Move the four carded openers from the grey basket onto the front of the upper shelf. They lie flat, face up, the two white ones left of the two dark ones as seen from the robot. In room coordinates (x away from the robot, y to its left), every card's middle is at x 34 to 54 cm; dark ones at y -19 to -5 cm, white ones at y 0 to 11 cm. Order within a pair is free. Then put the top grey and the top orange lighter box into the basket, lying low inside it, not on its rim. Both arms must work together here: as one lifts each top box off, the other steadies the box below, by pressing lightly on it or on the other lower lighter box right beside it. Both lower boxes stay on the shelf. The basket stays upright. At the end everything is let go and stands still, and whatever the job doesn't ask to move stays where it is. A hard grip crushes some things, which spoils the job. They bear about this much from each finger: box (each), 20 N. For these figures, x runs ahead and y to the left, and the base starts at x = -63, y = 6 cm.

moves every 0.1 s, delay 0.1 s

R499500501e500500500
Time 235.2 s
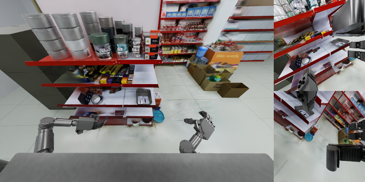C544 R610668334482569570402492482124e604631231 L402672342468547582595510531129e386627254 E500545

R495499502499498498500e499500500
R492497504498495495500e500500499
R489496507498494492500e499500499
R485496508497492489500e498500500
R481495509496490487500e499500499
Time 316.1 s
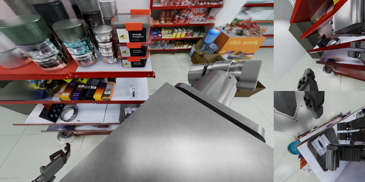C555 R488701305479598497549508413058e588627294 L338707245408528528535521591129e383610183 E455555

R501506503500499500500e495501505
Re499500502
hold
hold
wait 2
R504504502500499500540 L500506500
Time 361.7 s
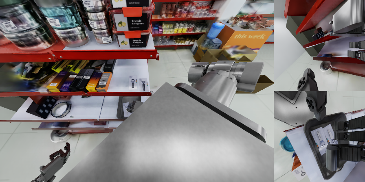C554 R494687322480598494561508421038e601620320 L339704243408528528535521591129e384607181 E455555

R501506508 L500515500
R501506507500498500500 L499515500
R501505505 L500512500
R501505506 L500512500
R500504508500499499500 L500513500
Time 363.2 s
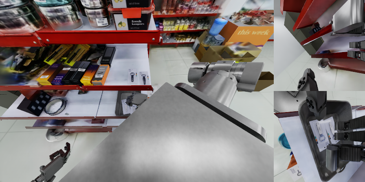C554 R497680337483598492566505425038e612617336 L342710247408528528535521591129e387613185 E455555

R500504506500498500500
R500504506
R500503505500499499500
R500503505
R500503505
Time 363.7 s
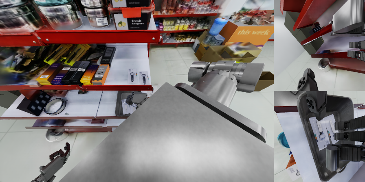C554 R488678336484598491568505426038e602613336 L333707243408528528534522592129e379610181 E455555

R500502504
R500502503500499500500
R500502503
R500502503
R500502503500499499500
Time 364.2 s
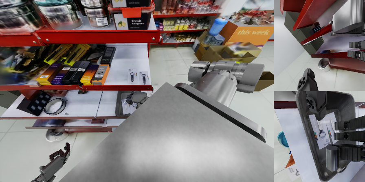C554 R489679339484598491568504427038e601612338 L333707243408528528534522592129e379610181 E455555

R500502502
R501502502
R501502502
R500502502
R500501502
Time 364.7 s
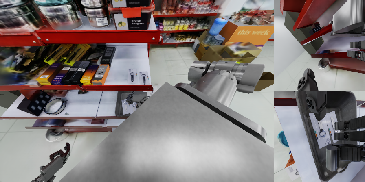C554 R489680340485598491569504428038e601611339 L333707243408528528534522592129e379610181 E455555

R500501502
R500502502500499500500
R500502502
R500502502
R500501502
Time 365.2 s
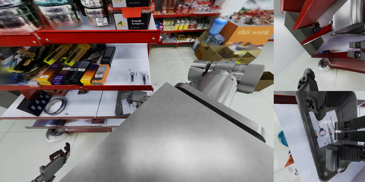C554 R489680341485598491569504428038e600611340 L333707243408528528534522592129e379610181 E455555

R500501502
hold
hold
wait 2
R500503506500499499500
R500505511500499497500
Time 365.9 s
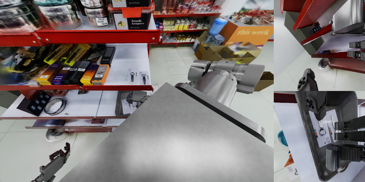C554 R489681342485598490570503428038e600611341 L333707243408528528534522592129e379610181 E455555

R500506513500499497500
R500506513499499497500
R500506513499499497500
R500505511
R500505511500499498500
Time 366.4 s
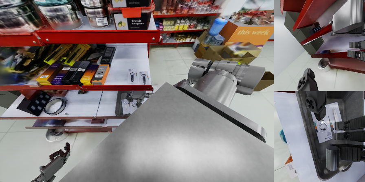C554 R489683349490599489571499429038e597608346 L333707243408528528534522592129e379610181 E455555

R500506512500499497500
R500506513500499497500
R501506513500499497500
R500506513500499497500
R500505511
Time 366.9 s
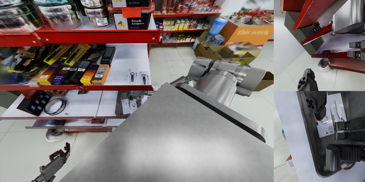C554 R489686355495599488572495431038e595606351 L333707243408528528534522592129e379610181 E455555

R500505511500498497500
R500506512499497494500
R499506513500497494500
R499503510501498497500
R500504509500499496500
